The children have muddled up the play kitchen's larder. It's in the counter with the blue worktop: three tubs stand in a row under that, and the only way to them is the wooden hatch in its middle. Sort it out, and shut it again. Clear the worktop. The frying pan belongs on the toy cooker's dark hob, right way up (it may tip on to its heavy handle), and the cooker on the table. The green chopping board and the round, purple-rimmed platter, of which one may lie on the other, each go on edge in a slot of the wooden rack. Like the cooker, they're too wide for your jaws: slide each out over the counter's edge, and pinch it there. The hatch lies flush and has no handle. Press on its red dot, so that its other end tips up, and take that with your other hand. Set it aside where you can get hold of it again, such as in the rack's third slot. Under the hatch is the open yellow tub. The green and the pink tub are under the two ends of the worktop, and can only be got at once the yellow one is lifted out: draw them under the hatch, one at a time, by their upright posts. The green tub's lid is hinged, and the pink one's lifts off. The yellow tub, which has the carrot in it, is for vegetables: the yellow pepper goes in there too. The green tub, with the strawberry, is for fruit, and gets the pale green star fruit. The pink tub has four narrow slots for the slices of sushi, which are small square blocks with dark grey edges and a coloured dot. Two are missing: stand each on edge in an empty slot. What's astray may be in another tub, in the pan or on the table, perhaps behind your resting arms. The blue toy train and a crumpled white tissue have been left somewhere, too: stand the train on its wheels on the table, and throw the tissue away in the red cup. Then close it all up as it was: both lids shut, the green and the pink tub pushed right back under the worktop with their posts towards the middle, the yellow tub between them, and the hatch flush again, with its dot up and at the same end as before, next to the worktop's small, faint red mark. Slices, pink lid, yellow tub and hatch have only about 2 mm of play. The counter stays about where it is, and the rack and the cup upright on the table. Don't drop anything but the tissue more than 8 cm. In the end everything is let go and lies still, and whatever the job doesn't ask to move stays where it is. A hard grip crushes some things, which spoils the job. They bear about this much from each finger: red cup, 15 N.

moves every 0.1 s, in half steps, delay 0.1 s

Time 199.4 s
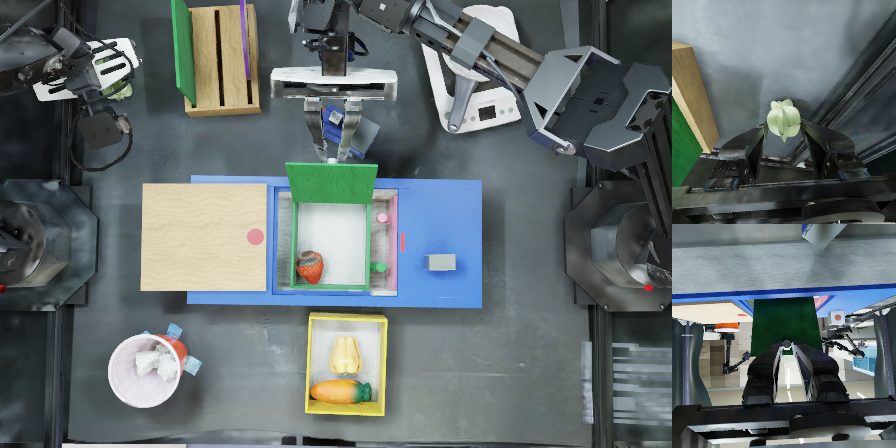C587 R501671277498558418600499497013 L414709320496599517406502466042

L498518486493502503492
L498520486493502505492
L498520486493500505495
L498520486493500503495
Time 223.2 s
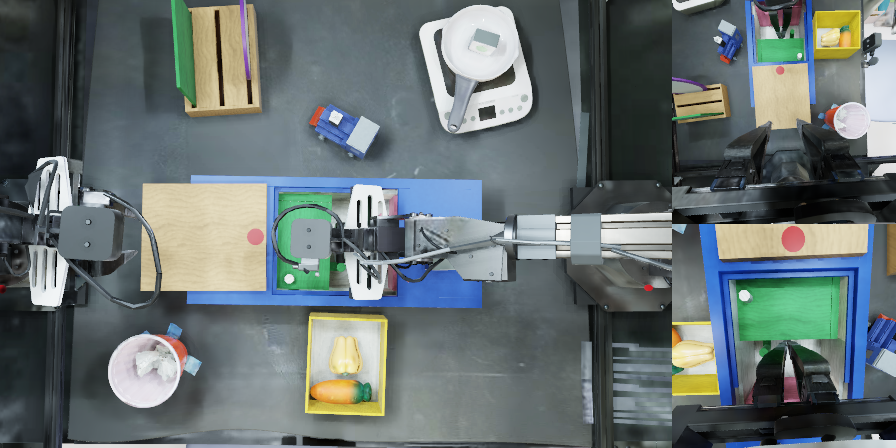C587 R502700253457590500501501600000 L442660255548588499498500400035

R494508509 L506514499501500506500
R494508509 L506514499501500506500
R494508509 L507514497499500506500
R495508507 L506514499499500506500
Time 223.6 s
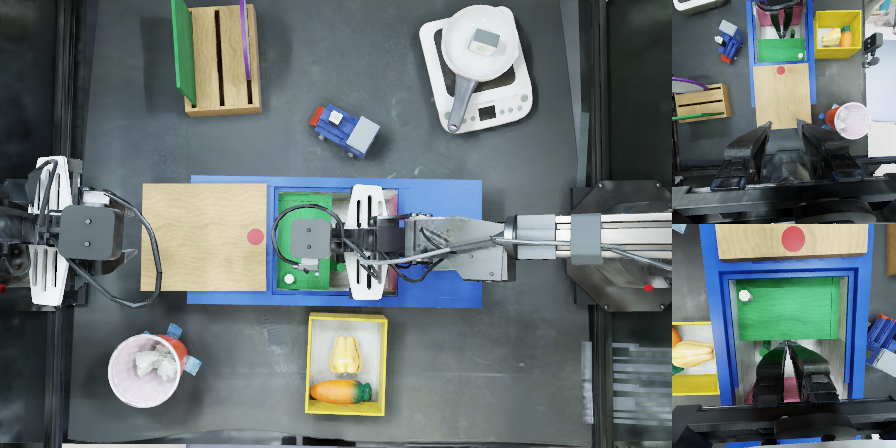C587 R502700253457590500501501600000 L442660256548588499498500400035

R490508508 L507514497499502506500
R483508507 L507514497499502506500
R480510509 L506514499501500506500
R478508510 L506514501501500506500
R478508510 L506514499501500506500
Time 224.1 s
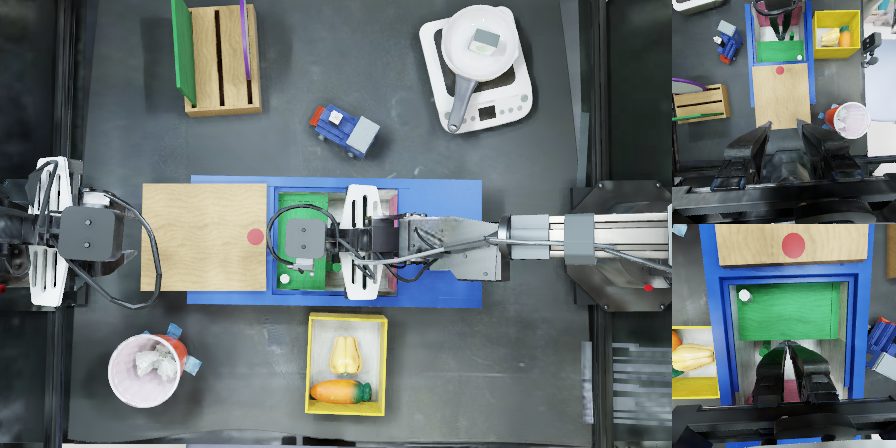C587 R501701253457590500501501600000 L442660255548588499497500400035

R478508508 L506514499499500506500
R478508508 L506514499501500506500
R478508510 L507514497499500506500
R478506510 L506514499501500506500
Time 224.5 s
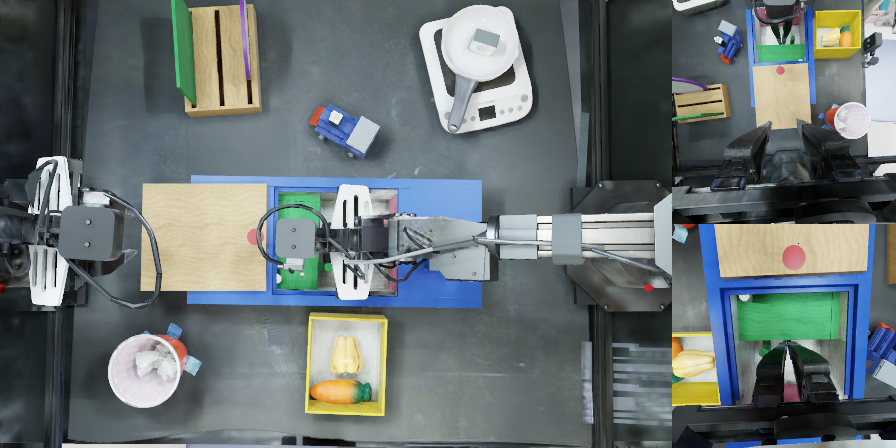C587 R498701253457590500501501600000 L442660256548588499498500400035

R478508508 L507514497499502506500
R478508510 L507514497499502506500
R478508510 L506514499499500506500
R478506510 L506514499501500506500
